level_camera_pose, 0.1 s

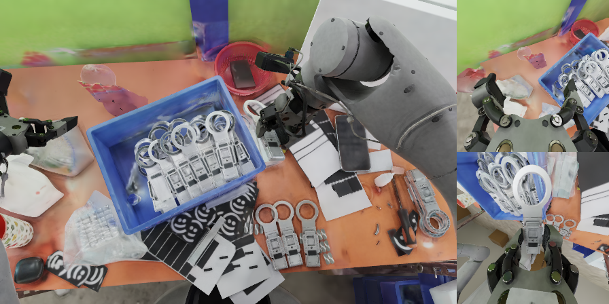R 82 619 237, -39 91 -14, 90 41 12, 40. L -342 559 261, 20 60 78, 96 3 -27, 121. Camera 851, 0 95 30, 100 0 0
R520655309461591486590541512040 L415640315520560578596503473121

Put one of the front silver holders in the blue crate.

R514641305469593479595532500020
